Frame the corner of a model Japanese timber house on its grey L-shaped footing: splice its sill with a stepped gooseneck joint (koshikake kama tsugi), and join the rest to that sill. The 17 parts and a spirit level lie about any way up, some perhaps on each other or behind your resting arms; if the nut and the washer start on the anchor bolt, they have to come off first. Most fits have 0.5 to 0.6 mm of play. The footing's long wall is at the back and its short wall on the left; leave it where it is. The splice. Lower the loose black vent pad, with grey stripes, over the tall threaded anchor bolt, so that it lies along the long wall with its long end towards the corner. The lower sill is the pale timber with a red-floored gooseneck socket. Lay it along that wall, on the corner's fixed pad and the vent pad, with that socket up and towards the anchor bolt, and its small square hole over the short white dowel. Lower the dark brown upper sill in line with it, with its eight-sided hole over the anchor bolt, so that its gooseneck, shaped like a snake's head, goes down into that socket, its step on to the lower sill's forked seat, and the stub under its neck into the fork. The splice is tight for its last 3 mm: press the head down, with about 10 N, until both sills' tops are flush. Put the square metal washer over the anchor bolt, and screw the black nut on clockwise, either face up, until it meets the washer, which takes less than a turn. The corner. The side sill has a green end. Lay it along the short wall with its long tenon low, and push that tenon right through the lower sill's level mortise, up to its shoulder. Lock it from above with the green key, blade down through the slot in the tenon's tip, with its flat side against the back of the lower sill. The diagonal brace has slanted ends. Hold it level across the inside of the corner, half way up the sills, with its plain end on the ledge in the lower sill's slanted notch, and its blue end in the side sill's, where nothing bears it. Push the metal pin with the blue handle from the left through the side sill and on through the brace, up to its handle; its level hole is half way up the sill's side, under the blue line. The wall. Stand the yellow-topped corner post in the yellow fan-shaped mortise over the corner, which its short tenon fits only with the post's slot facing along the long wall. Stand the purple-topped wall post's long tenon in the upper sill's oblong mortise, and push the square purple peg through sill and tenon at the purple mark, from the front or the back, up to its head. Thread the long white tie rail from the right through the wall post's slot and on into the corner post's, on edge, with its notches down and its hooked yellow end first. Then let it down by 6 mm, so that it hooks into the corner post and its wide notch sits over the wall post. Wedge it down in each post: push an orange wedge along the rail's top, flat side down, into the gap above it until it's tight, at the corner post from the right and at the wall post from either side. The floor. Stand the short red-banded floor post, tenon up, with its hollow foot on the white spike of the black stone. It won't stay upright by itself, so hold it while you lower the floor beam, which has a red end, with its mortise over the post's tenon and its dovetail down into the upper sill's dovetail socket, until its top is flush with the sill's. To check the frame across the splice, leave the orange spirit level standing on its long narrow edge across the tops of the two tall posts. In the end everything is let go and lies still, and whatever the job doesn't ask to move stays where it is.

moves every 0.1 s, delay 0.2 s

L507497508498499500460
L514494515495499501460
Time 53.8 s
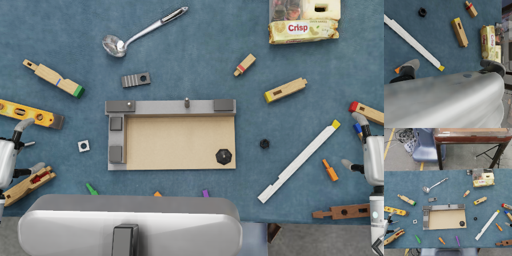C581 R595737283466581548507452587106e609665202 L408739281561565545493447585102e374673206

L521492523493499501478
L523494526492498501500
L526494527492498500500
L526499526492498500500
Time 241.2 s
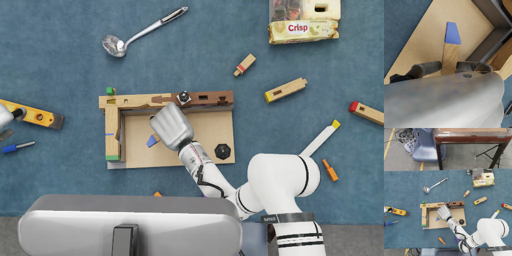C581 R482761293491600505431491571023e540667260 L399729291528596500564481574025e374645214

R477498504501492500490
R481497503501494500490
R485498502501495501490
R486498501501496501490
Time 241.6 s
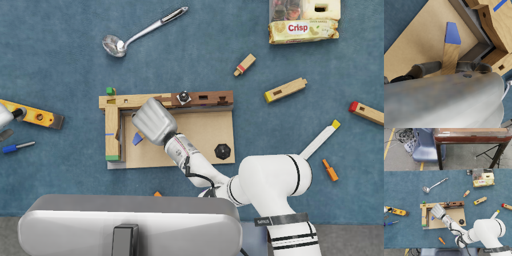C581 R475761295491599505424489564023e537665260 L399729291528596500564481574025e374645214

R489498502501496500490
R490498501501497500490
R490498501501497501490
R490498501501497501490
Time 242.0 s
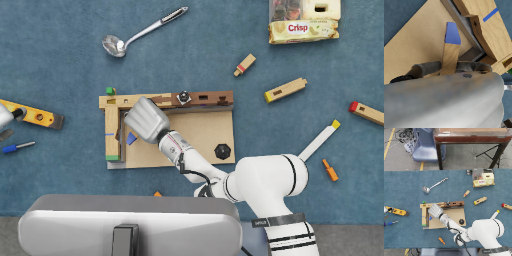C581 R471760296491599506421489560023e536665259 L399729291528596500564481574025e374645214

R492499500
R493498500
R494499500500498501490
R495499500
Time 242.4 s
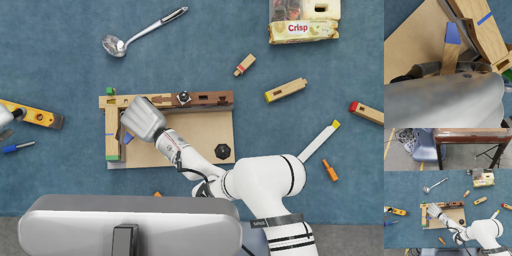C581 R468760296490599506419489558023e535665259 L399729291528596500564481574025e374645214

R497499500
R498499500
R498499500
R498499500
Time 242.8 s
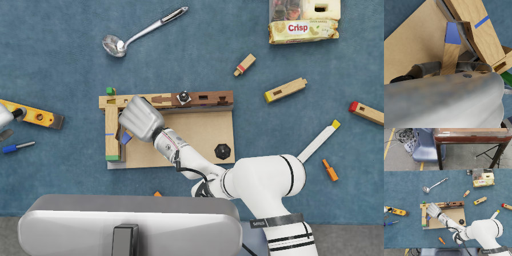C581 R467760296490599506418488556023e535665259 L399729291528596500564481574025e374645214

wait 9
R499501500
R497503501
R496504501
R496505500
R497504501
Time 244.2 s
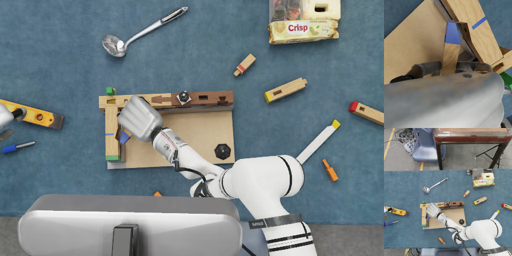C581 R466761297489599506418488556023e534666259 L399729291528596500564481574025e374645214

R498502502
R498501503
R497502503
R497502503
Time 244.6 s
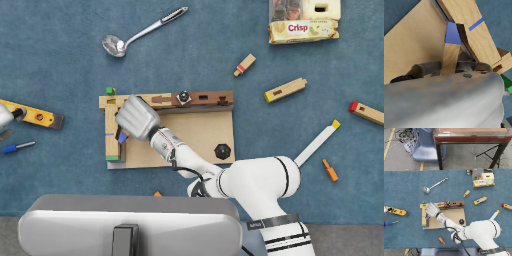C581 R465761297489599506418487556023e533667259 L399729291528596500564481574025e374645214

R497502503
R497502503
R497502503
R498501502
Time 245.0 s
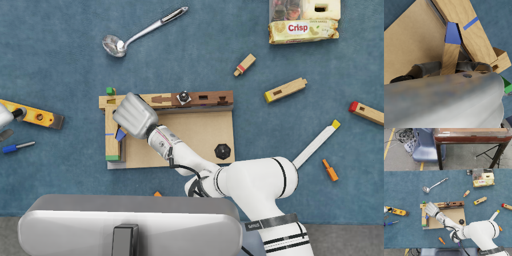C581 R463762299489599506418487556023e532667258 L399729291528596500564481574025e374645214

R498501501
hold
hold
hold
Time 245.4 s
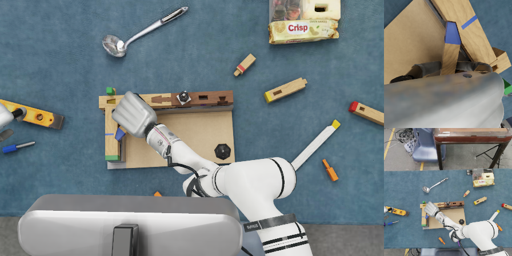C581 R463762299490599506418488556023e532668258 L399729291528596500564481574025e374645214

hold
L501500501e500501501
L502499503501499498500e500502502
L504498507502498497500e500503503
L506498510503496496500e500504503
L507498513504495495500e500505504
L507499514503493494500e501506505
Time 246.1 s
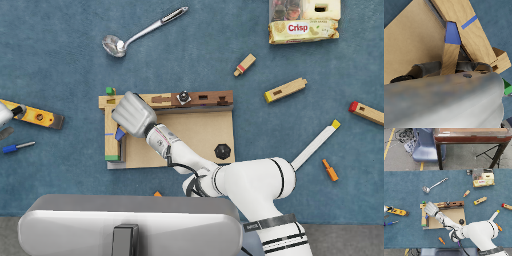C581 R463762299490599506418488556023e531668258 L400729293530595503562478575025e374645215

L506499515504492493500e501506506
L504500516504490493500e501508507
L501503516503489493500e501508507
L497506516502488494500e502508508
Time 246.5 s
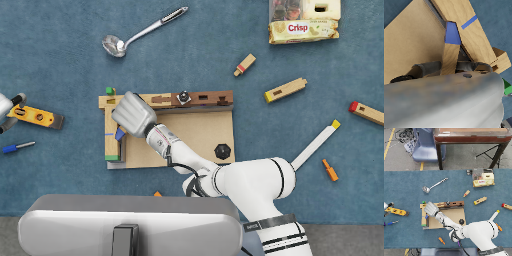C581 R463762299490599506418488556023e531668258 L401728299537592514550467580025e375648217

L493510514501486495500e502509508
L490513512500485495500e502509508
L487519508498484496500e503509508
L484523504496483498500e503509508
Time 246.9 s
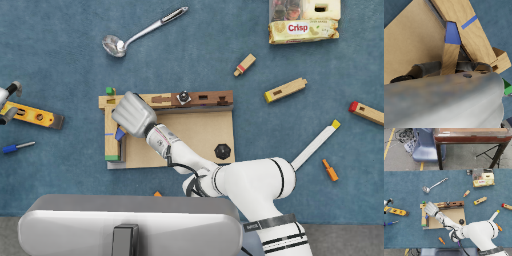C581 R463762299490599506418488556023e531668258 L398731306539589524532462587026e375651220

L482527499494483498500e503509509
L480531494493484499500e504510509
L478534489492484501500e504510509
L479535485491485502500e504510508
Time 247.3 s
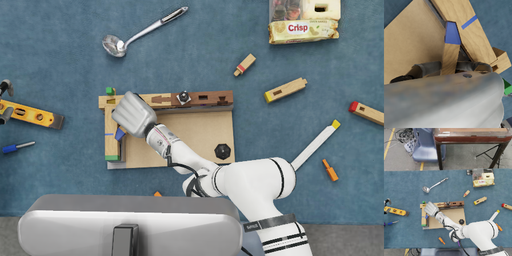C581 R463762299490599506418488556023e531668258 L389741306534590527510468594026e376655223

L480536480490486502500e504509508
L482536476489487502500e504508508
L483533474489488502500e504507507
L485530473489489503500e504506506
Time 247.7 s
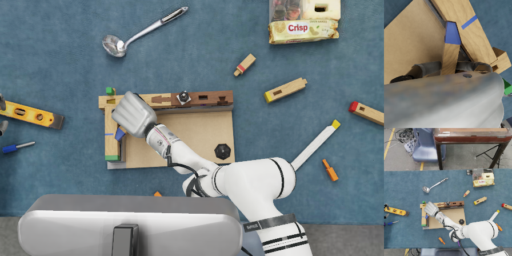C581 R463762299490599506418488556023e531668258 L381753299526594522493479598026e378658226

L487527473490491503500e504506506
L491523475491492502500e503505505
L492517479493494502500e503504504
L496512485495496501500e502503503
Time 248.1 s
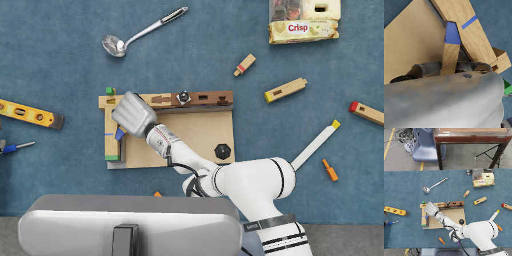C581 R463762299490599506418488556023e531668258 L375765289519598511480493598026e379660228

L498508491497498501500e501502502
L500504497e501501501
hold
hold
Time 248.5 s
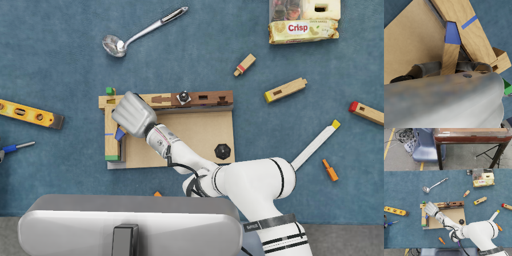C581 R463762299490599506418488556023e531668258 L373769283517598506474498597026e380661229

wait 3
L500500500500500500512
L500500500500500500512
L500500500500500500508
L500499500500500500505
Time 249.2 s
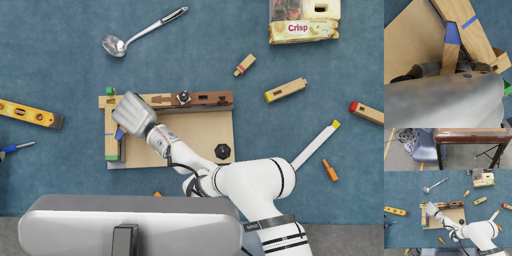C581 R463762299490599506418488556023e531668258 L373769283517598506475499597031e380661229

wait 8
L501509500
L501517500
L502518498
L502515498
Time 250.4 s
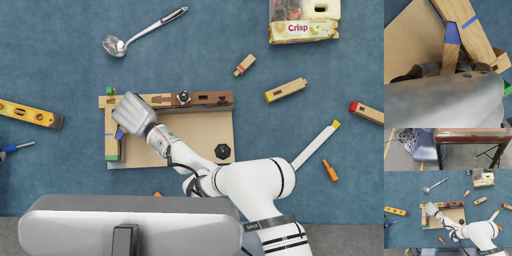C581 R463762299490599506418488556023e531668258 L373771284517598506475498597034e380663230

L502512499
L502511499
L501510499
L501510499
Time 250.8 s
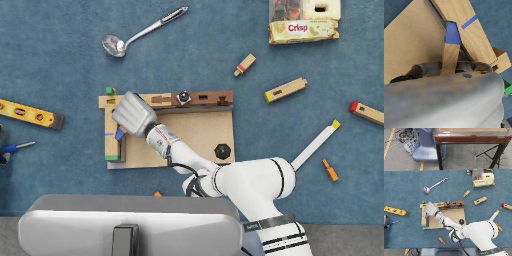C581 R463762299490599506418488556023e531668258 L373776284517598506474498597034e381668230

L502508498
L502506499499500500485
L502506499499500500485
L501505500499500500485
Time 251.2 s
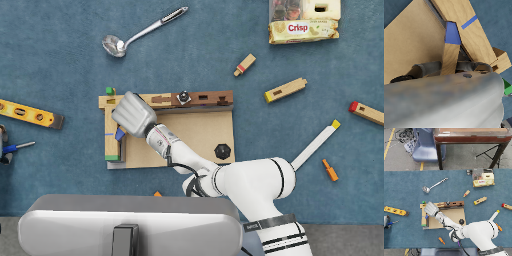C581 R463762299490599506418488556023e531668258 L373779283517598506474499597034e381671230

L502504500500501500493
L501502500500500500483
L501502499500500500487
L501501499500500500490
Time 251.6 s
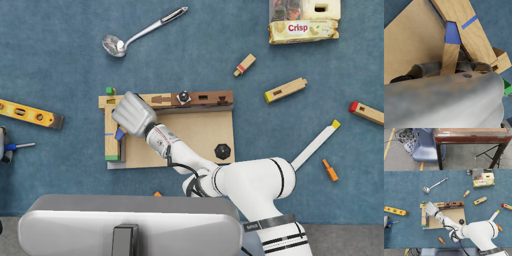C581 R463762299490599506418488556023e531668258 L373780284516598505475499597015e382672230

L501501499500500500490
L501501499500500500490
hold
hold
hold
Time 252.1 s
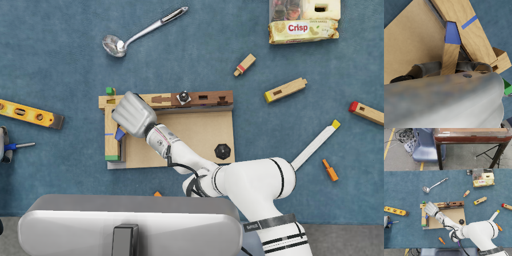C581 R463762299490599506418488556023e531668258 L373780284516599506475499597015e382672230

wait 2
L500495499
L500488499
L503477502501501500490
L507468505504501501490
L519474506508502502490
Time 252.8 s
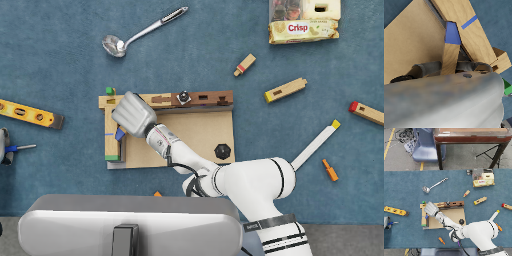C581 R463762299490599506418488556023e531668258 L375778282517598505475500597015e381670230

L529482507510503502490
L532489505509503500490
L531490505510503500490
L532491505511503502490
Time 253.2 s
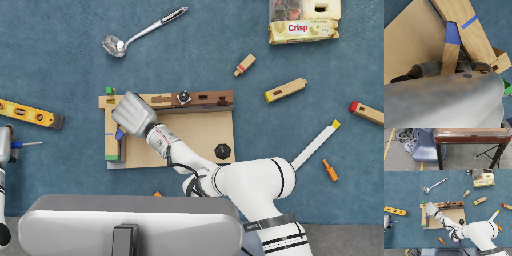C581 R463762299490599506418488556023e531668258 L384770284515598513479490597015e381669230

L536492505511504501490
L523494504507503500490
L521494504508502501490
L527492505510503502490
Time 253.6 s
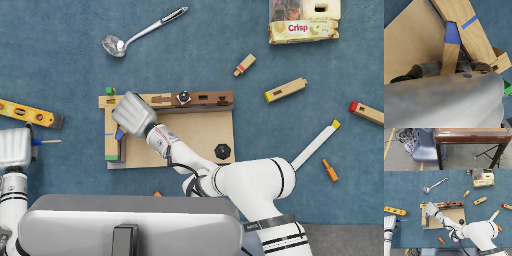C581 R463762299490599506418488556023e531668258 L397767285515596525484477596015e384678229

L537492504511504501490
L521493504508502501490
L520495503507502500490
L520493505508502502490
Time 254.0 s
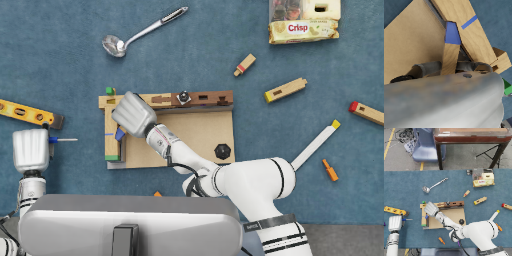C581 R463762299490599506418488556023e531668258 L408765287515592535489466593015e388687229

L524494503507503501490
L518494504506502501490
L515495504506502501490
L509496503504501500490
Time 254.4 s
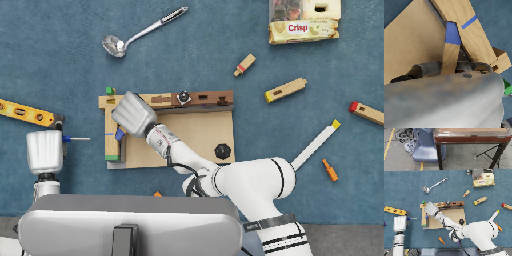C581 R463762299490599506418488556023e531668258 L417763288514589543493458590015e392693228

L506496502503501501490
L505496503503501501490
L508497503503501501490
L506497503503500501490
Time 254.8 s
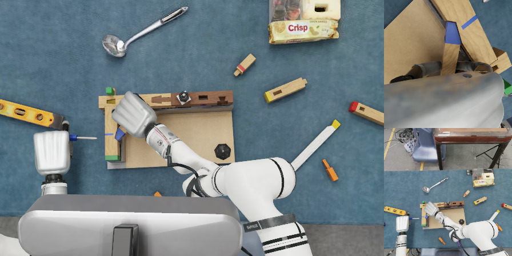C581 R463762299490599506418488556023e531668258 L422762288515587547495453588015e395696228

L506496503503501500490
L505495503503501500490
L503496503
L502498502
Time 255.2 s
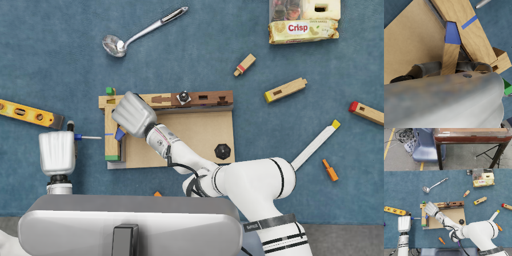C581 R463762299490599506418488556023e531668258 L424762288515586549495451587015e397698228

L501497502502500501490
L501497502
L500497502
L499498502
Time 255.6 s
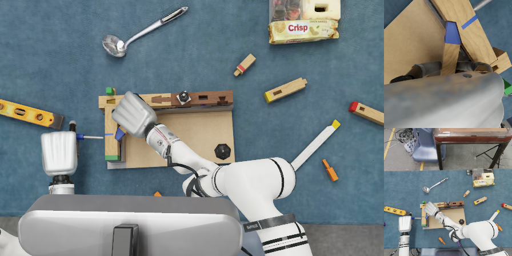C581 R463762299490599506418488556023e531668258 L425762289515585550496450587015e398699228

L498498502
L499498502
L499498502
L499498502
L499499501
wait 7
L500499500502499500490
L500499500504497500490
L502501498504496499490
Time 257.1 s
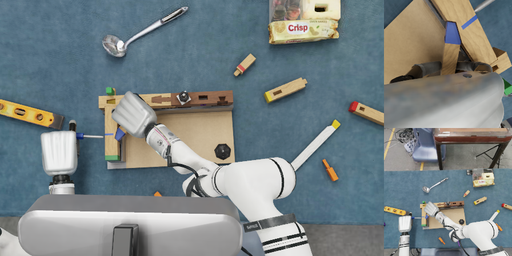C581 R463762299490599506418488556023e531668258 L425761289514585551496449586015e398699228

L501501498504496499490
L501500498505496499490
L501500498505496499490e506513485
L501500498504496499490e506513484
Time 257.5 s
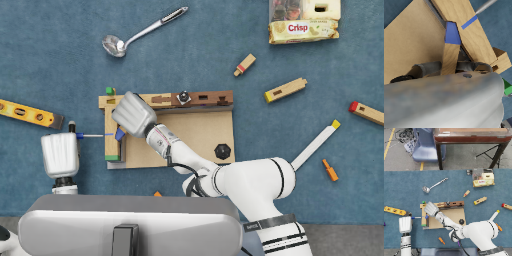C581 R463762299490599506418488556023e531668258 L425761289512581557492444582015e401703225

L500501498504496499490
L502501499503497499490
L503501500
L504500500
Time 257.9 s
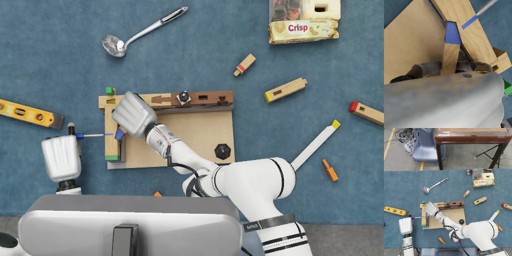C581 R463762299490599506418488556023e531668258 L426761288510577562487439578015e404707221

L505500500
L507500500e500503493
L507500500e500504492
L508501499
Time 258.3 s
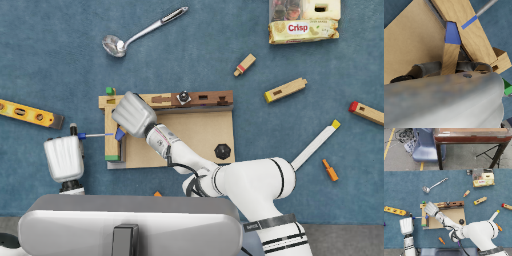C581 R463762299490599506418488556023e531668258 L427761289510577563486438578015e406709220

L511501500
L511501500
L514501500
L517501500
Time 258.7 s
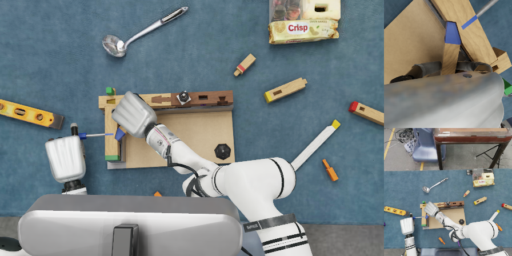C581 R463762299490599506418488556023e531668258 L427761288507577563485438577015e406710218

L500500500500500500490
hold
hold
L502500499
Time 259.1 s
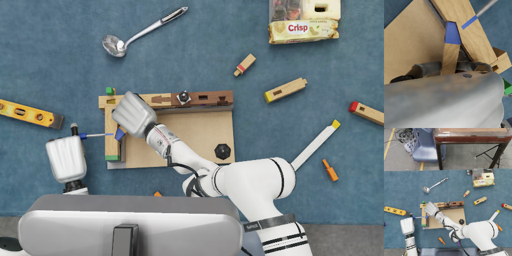C581 R463762299490599506418488556023e531668258 L427760288507577563485438577015e407710218

L502500499
hold
hold
hold
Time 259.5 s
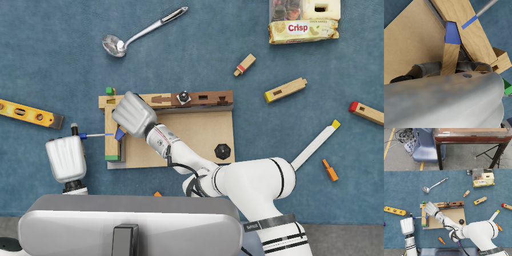C581 R463763299490599506418488556023e531668258 L427760288507577563485438577015e406710218

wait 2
L499501500
L498501500
L496501500
L495501500
L496501501
L499500501
L501500501e499502494
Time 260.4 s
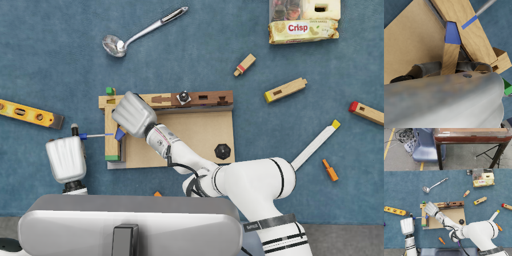C581 R463763299490599506418488556023e531668258 L427761288508577563485438577015e406710218

L502500501e500502493
L505501500
L508501501
L510501501
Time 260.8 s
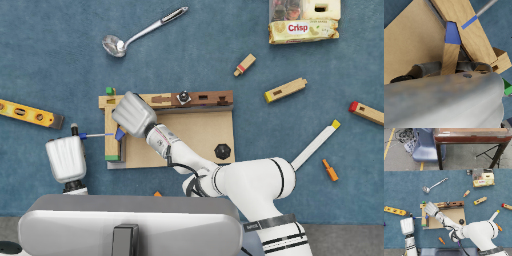C581 R463763299490599506418488556023e531668258 L427761288506577563485438577015e406711216

L513501501
L508500501
L506500501
L507500501
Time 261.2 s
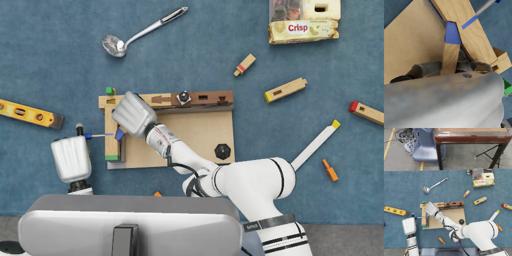C581 R463763299490599506418488556023e531668258 L431761288508577563485438577015e408712216

L505500501
L503500501
L504500501
L505500501
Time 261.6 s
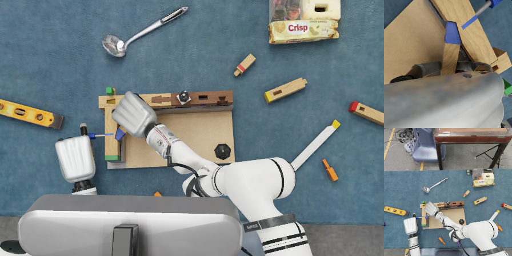C581 R463763299490599506418488556023e531668258 L433761288508577563485438577015e410712217

L504500500
L505500500
L507500501
L506500501
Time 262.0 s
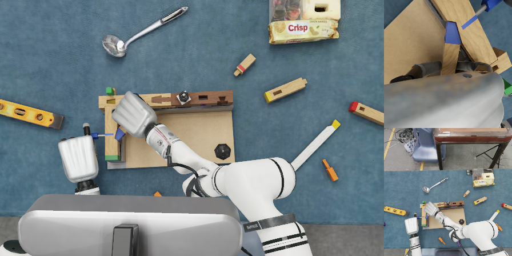C581 R463763299490599506418488556023e531668258 L435761288507577563485438577015e411713217

L509500501e503503496
L511500501e504503496
L512500501
L514500501
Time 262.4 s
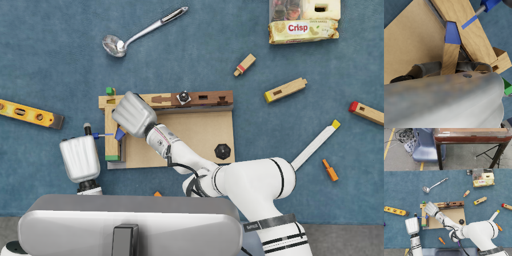C581 R463763299490599506418488557023e531668258 L435761289505577563485438577015e412713216

L515500501
L516500501
R499499500 L516500501500503498490
R499499500 L510500501
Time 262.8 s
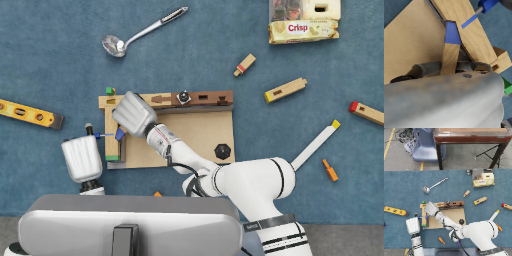C581 R463763299490599506418488557023e531668258 L437761289505577563484438577015e414714216

R498499500 L509500501
R498499500 L508500501
R498499500 L507500501
R498499500 L507500501
